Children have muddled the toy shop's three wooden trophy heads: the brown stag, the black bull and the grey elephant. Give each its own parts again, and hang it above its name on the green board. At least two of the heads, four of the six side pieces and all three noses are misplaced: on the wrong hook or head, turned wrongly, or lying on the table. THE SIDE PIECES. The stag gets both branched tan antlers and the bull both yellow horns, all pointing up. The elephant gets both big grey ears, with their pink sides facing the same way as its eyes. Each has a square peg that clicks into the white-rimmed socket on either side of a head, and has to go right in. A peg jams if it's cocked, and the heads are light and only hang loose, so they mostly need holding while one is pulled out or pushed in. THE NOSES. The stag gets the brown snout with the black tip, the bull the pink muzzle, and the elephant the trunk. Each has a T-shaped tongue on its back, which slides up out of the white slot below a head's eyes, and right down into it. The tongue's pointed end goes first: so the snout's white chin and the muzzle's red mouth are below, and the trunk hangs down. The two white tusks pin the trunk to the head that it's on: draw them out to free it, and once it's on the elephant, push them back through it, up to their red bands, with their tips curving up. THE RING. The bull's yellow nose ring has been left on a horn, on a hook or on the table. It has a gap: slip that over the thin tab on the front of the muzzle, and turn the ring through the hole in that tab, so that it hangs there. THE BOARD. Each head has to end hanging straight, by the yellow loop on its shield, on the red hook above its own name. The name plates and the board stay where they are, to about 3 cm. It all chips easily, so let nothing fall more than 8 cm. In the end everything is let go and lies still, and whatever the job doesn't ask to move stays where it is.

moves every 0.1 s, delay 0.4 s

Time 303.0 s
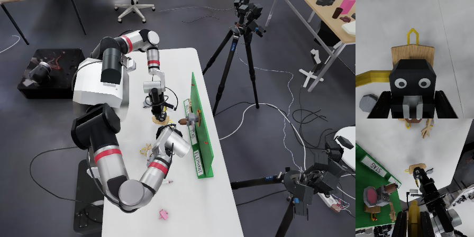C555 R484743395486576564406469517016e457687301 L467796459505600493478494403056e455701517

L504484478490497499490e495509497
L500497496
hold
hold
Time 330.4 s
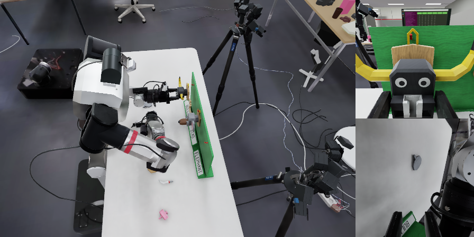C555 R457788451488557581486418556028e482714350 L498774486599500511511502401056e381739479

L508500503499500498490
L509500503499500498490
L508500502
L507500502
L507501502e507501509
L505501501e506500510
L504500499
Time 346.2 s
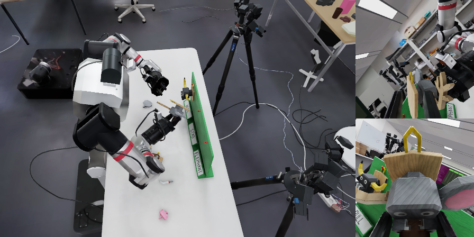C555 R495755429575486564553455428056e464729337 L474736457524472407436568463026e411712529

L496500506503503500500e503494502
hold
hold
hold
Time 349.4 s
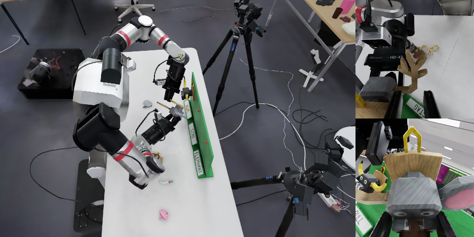C555 R495755429575486564553455428056e464729337 L482746447468567433449547572026e451684525

L495506494
L495507494
L496507495
L497505496
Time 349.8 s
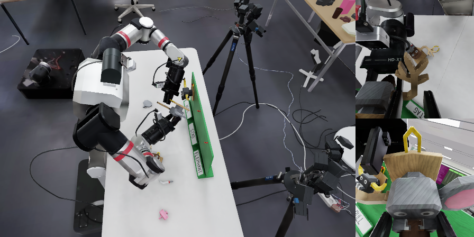C555 R495755429575486564553455428056e464729337 L480748445468567433449547572026e451686525

L497504497
L498503498500501501474
L498502499500500501474
L499501500500500500487
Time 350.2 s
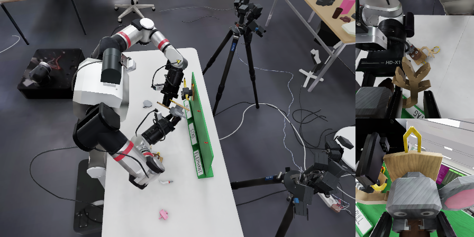C555 R495755429575486564553455428056e464729337 L479750443468567433449547572026e452687524

L499500500500500500491
L499500500500500500491
L499500500500500500491
L498501502
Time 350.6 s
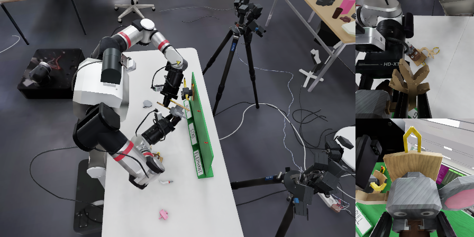C555 R495755429576486564553455428056e464729337 L479751442467567433449547572010e452688524

L496503505
L495504506
L495504506
L496504505
L496503505
L496503504
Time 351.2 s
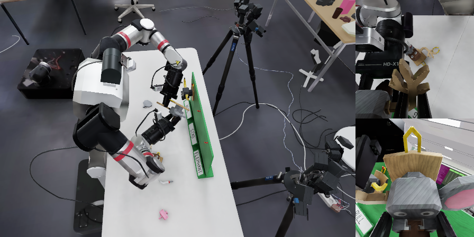C555 R495755429575486564553455428056e464729337 L478751443467567433449547572010e452688524

L497503504
L497503504
L497502503
L498502502
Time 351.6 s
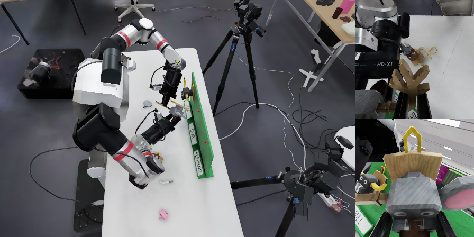C555 R495755429575486564553456428056e464729337 L477753445467567433449547572010e450688525

L498502503
L498502503
L498502503
L498502503
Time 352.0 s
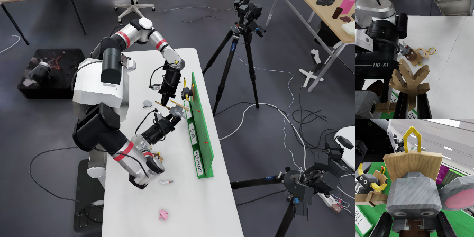C555 R495755429575486564553456428056e464729337 L476753446467567433449547572010e449687526

L498502503
L497502503
L497502503
L498502503
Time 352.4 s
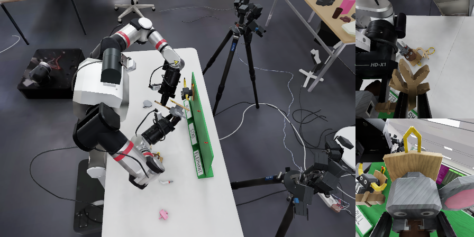C555 R495755429575486564553456428056e464729337 L475754447467567433449547572010e449687527

L499501502
hold
hold
hold
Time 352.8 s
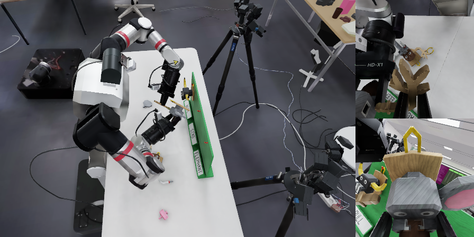C555 R495755429575486564553456428056e465728337 L474755448467567433449547572010e448687527

hold
R514489490
R528478479
R534471475
R532471477
R532471477
R532471476
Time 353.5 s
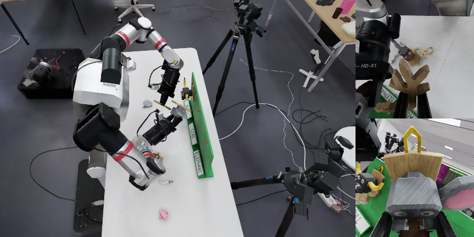C555 R499752426575486564553455428056e466725334 L474755448467567433449547572010e447687527

R532471476
R533471476
R533471477
R532471476
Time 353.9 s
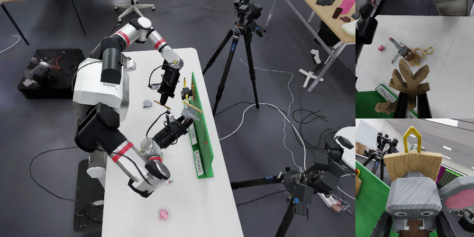C555 R513741415576486564553455428056e471711323 L474755448467567433449547572010e447687527

R518482487
R505493497
hold
hold
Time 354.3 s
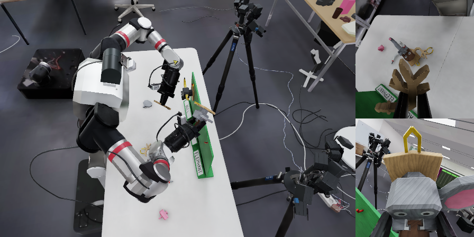C555 R527730404575486564553456428056e472698315 L474755448467567433449547572010e447687527

hold
L500500498e500500500
L501498493498498501491e500501500
L503495485495495501491e500501500
L504493478492492501491e501501499
L506492474491490502491e501501499
L509490472491488503491e502501498
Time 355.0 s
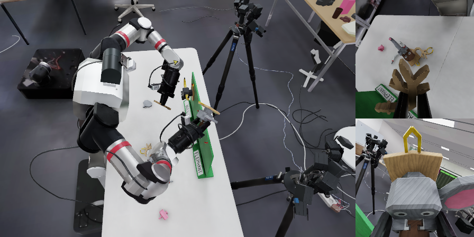C555 R529727402576486564553455428056e472694313 L474755448467566433448547571010e447687527

L512488471490485504491e502502498
L514489472490483505491e502502498
L516491474491481506491e503502498
L518494477493480508491e503502498
